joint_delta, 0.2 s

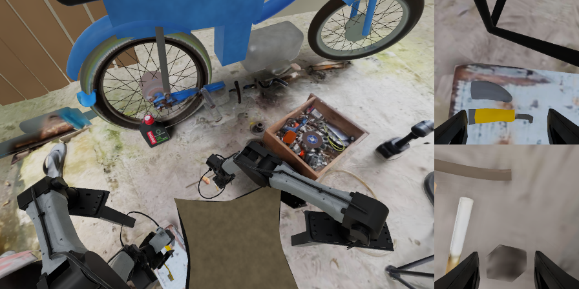R joints 56 203 136 -16 1 10, 251 -37 15, 7 9 -99, 72 -70 -1, 48. L joints -128 168 52 28 -30 -89, -81 162 150, 36 -33 -87, -62 -78 4, 70. Camera -100 -76 1030, 49 8 -87, 11 -99 -3

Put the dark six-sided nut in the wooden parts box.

R502500488508504507501 L494504491493503493501
